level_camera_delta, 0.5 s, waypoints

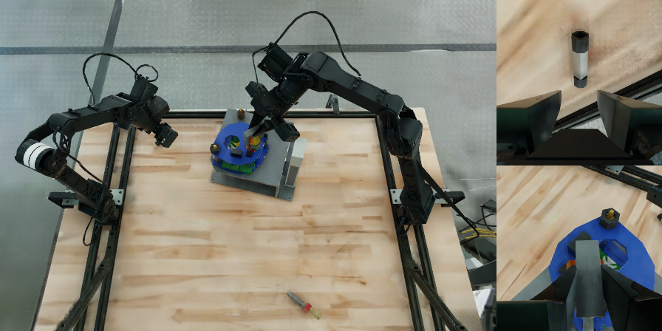R 11 777 475, -62 71 -34, -50 -2 86, 18. L -293 969 597, 24 92 29, -75 -1 66, 36. Camera 1023, -1 90 43, 100 1 0

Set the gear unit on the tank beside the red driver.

R499507499499500500482 L500500500500500500498
